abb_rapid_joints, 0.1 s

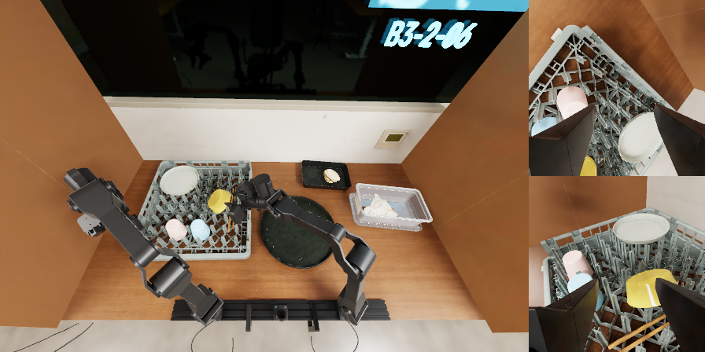R joints 45 109 84 -1 -22 -3, 345 195 234, 32 86 -40, 91 -39 -11, 50. L joints 51 97 112 -79 3 -82, 245 530 295, 31 29 -90, 67 61 43, 50. Camera -77 79 901, 63 -2 -78, 0 -100 2
T_ROB_R: MoveAbsJ [45.2,108.6,83.9,-1.2,-22.4,-3.4], vmax, fine, tool0;
T_ROB_R: g_MoveTo 50.1;
T_ROB_L: MoveAbsJ [51.2,96.8,111.5,-79.5,3.5,-82.3], vmax, fine, tool0;
T_ROB_L: g_MoveTo 50.4;

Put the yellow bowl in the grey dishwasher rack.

Stop;
